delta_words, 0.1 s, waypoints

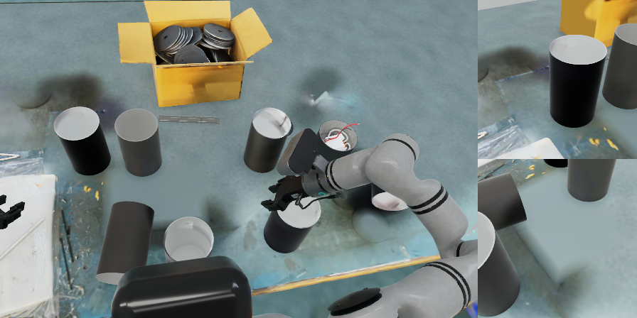R 159 719 382, -42 88 22, 44 -2 90, 39. L -387 714 326, 24 65 72, 95 -1 -32, 38. Camera 889, 10 83 55, 99 -12 0

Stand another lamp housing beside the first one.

R right 14 up 17 away 3 tipleft 1 open 2 L right 18 up 3 away 12 tipaway 0 close 1
